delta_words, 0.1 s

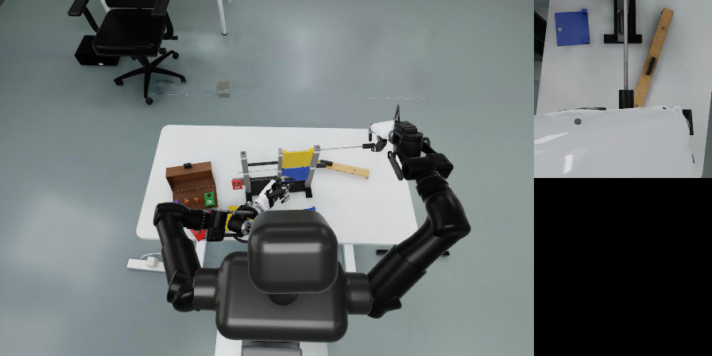R 376 875 603, -33 94 0, -9 -3 100, 31, tips -54 112 197, -55 179 187, -64 128 153, -84 130 144, -104 131 134. L 91 962 498, 78 -47 40, -6 59 81, 31, tips 38 125 192, 44 183 195, 56 130 159, 76 134 150, 96 137 141. Camera 1190, -1 88 47, 100 1 0

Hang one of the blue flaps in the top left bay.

R right 3 up 10 away 1 tipaway 1 open 7t500501500i500500500 L right 0 open 6t500500500i500500500
